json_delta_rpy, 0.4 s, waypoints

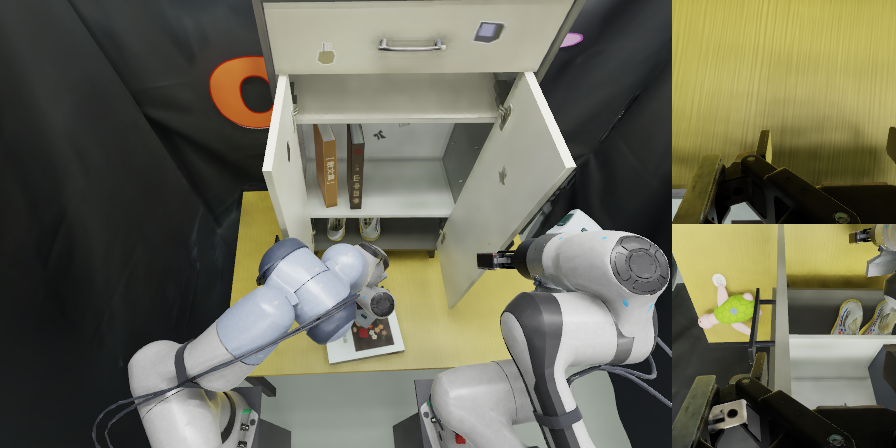R 249 -359 636, 46 2 -89, -1 100 2, 88. L 397 -109 50, 42 6 -91, 15 -99 0, 88. Camera -87 -12 1343, 53 0 -85, -3 -100 -2

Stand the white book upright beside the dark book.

{"right": {"position": {"x": 0.1, "y": 0.0, "z": 0.3}, "grip": 0.99}, "left": {"position": {"x": -16.9, "y": -3.0, "z": -27.9}, "rotation": {"roll": 0.5, "pitch": 0.0, "yaw": 0.0}}}
